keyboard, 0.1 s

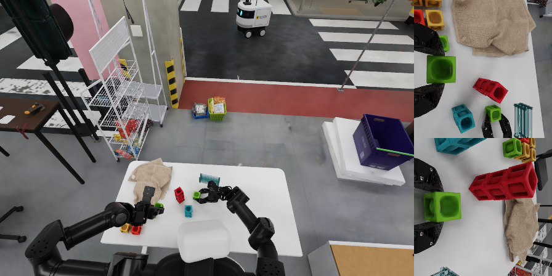R -55 1316 623, -78 59 21, 26 -1 97, 44. L -273 1144 473, 15 85 50, 96 -2 -26, 44. Camera 1335, 1 75 66, 100 -1 0

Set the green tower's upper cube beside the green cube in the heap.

R> x7 L> a12 f9 s6 i1 q3 l1 x11
